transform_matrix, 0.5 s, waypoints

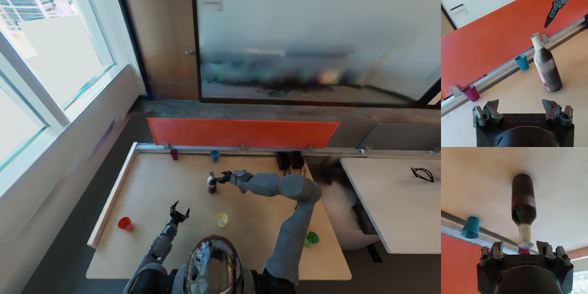R 627 -14 249, 53 51 -68, -70 72 0, 61. L 451 208 183, 92 -22 -32, -34 -84 -42, 81. Camera -58 -3 1307, 67 -1 -74, 1 -100 3
right matrix: -0.484 -0.695 0.531 0.627 -0.473 0.719 0.510 -0.014 -0.736 -0.004 -0.677 0.249; gripper: 0.061
left matrix: 0.176 -0.343 0.923 0.451 -0.493 -0.842 -0.219 0.208 0.852 -0.416 -0.317 0.183; gripper: 0.081

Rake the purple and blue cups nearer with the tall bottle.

right matrix: -0.477 -0.592 0.650 0.564 -0.346 0.806 0.480 -0.134 -0.808 0.004 -0.589 0.275; gripper: 0.062
left matrix: -0.220 -0.484 0.847 0.507 -0.941 -0.124 -0.315 0.166 0.258 -0.866 -0.428 0.202; gripper: 0.080
